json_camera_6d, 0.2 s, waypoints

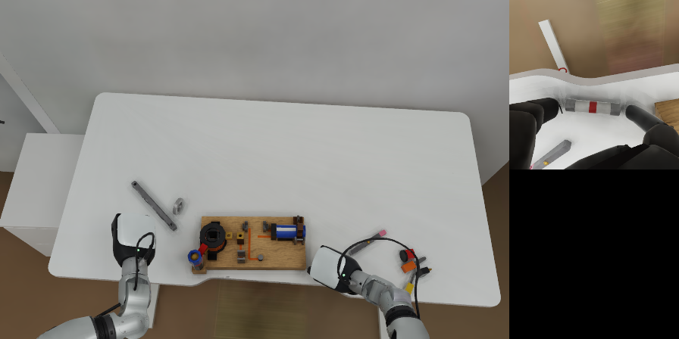R 200 278 1174, 13 24 96, -95 -24 19, 69, tips -9 67 197, -15 156 200, -17 98 120, -37 101 116, -58 103 121. L -280 166 1066, -36 10 93, 17 -97 17, 50, tips -6 71 202, -4 136 206, 5 92 124, 26 97 121, 46 101 126. Camera 1193, 0 -45 -89
{"right": {"position": [0.200, 0.278, 1.174], "rotation": [-0.275, 0.941, -0.197, -0.952, -0.238, 0.191], "gripper": 0.069, "thumb": [-0.009, 0.067, 0.197], "index": [-0.015, 0.156, 0.200], "middle": [-0.017, 0.098, 0.120], "ring": [-0.037, 0.101, 0.116], "little": [-0.058, 0.103, 0.121]}, "left": {"position": [-0.280, 0.166, 1.066], "rotation": [-0.917, -0.215, -0.337, 0.166, -0.972, 0.167], "gripper": 0.050, "thumb": [-0.006, 0.071, 0.202], "index": [-0.004, 0.136, 0.206], "middle": [0.005, 0.092, 0.124], "ring": [0.026, 0.097, 0.121], "little": [0.046, 0.101, 0.126]}}

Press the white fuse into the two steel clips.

{"right": {"position": [0.198, 0.282, 1.177], "rotation": [-0.260, 0.943, -0.209, -0.956, -0.222, 0.192], "gripper": 0.010, "thumb": [-0.009, 0.073, 0.196], "index": [-0.014, 0.149, 0.199], "middle": [-0.017, 0.098, 0.120], "ring": [-0.037, 0.101, 0.116], "little": [-0.058, 0.103, 0.121]}, "left": {"position": [-0.280, 0.166, 1.066], "rotation": [-0.917, -0.210, -0.338, 0.162, -0.973, 0.164], "gripper": 0.053, "thumb": [-0.006, 0.073, 0.201], "index": [-0.004, 0.135, 0.206], "middle": [0.005, 0.092, 0.124], "ring": [0.026, 0.097, 0.121], "little": [0.046, 0.101, 0.126]}}
